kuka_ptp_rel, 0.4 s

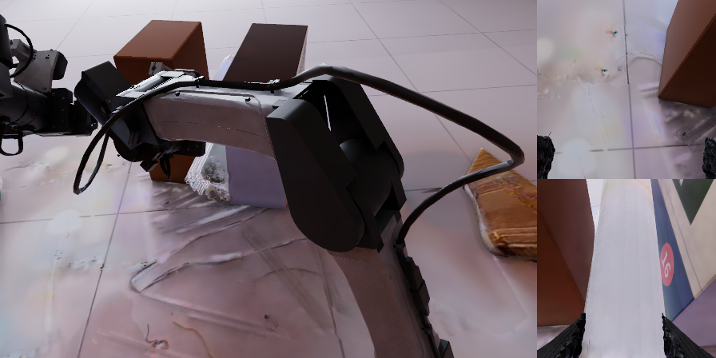R joints 37 117 102 -42 53 50, 468 -32 202, 74 -44 -51, -50 -86 2, 41. L joints -2 107 100 -40 10 9, 512 173 231, 68 -20 -71, -28 -96 1, 90. Camera -99 -4 585, 71 -20 -67, -29 -96 -2

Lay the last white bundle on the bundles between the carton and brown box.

R: PTP_REL {A1 -1.93, A2 2.44, A3 3.28, A4 -0.36, A5 -2.30, A6 -2.07}
R: GRIP(0.0)
L: PTP_REL {A1 0.25, A2 0.20, A3 0.31, A4 -0.25, A5 0.28, A6 0.12}
